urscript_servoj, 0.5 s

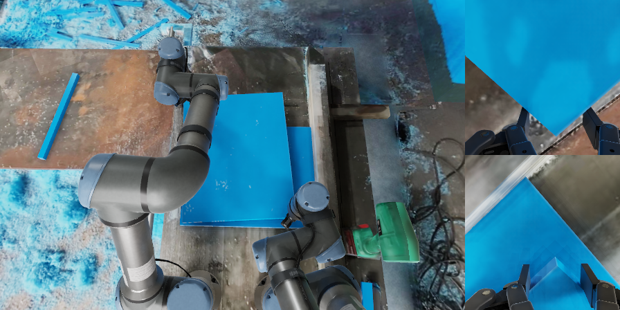R joints -72 -64 -149 -57 90 147, 271 -181 63, -1 -1 -100, -77 64 0, 52. L joints 87 -54 81 -116 -90 126, 706 230 65, 0 0 -100, -77 63 0, 55. Camera 111 3 1106, 33 3 -94, 4 -100 -2
servoj([-1.2623, -1.1196, -2.6020, -1.0005, 1.5633, 2.5663]) # right
rq_move(104) # right
servoj([1.5150, -0.9451, 1.4058, -2.0315, -1.5698, 2.1953]) # left
rq_move(96) # left

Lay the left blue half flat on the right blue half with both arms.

servoj([-1.2797, -1.0843, -2.6579, -0.9751, 1.5663, 2.6274]) # right
rq_move(216) # right
servoj([1.4512, -0.9137, 1.3986, -2.0509, -1.5686, 2.2155]) # left
rq_move(193) # left
